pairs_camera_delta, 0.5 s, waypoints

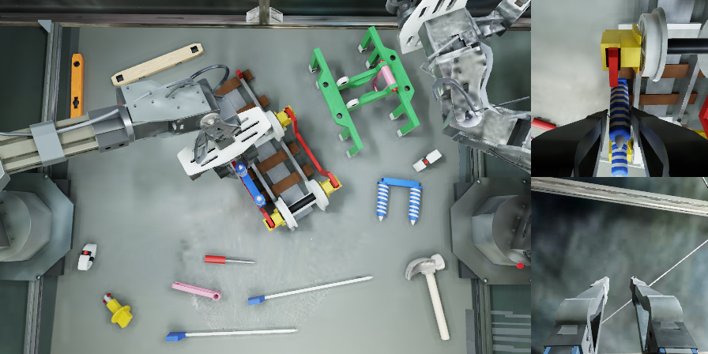R 148 -268 479, -27 -95 12, -12 -8 -99, 25. L -44 -15 749, 15 32 93, 85 -52 5, 16. Camera 845, 1 -13 -99

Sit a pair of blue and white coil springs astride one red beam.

R: position x=+0 y=+0 z=+0 rotation rx=-0.1 ry=+0.2 rz=-0.1 grip=+1 | L: position x=-3 y=+2 z=+9 rotation rx=-0.5 ry=-1.0 rz=+0.2 grip=-16
